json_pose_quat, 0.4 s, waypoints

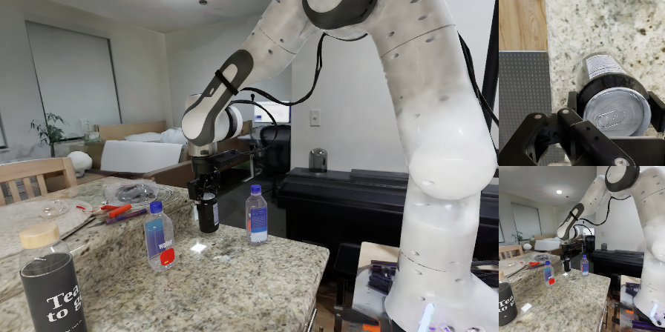R 590 -112 102, 0 -3 -100, 3 100 -3, 67. Camera 117 538 420, 42 -87 -24, -90 -43 -2
{"arm": {"position": [0.590, -0.112, 0.102], "rotation": [0.000, -0.013, -1.000, 0.015], "gripper": 0.067}}

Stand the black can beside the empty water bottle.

{"arm": {"position": [0.595, -0.109, 0.116], "rotation": [0.002, 0.000, -1.000, 0.001], "gripper": 0.027}}
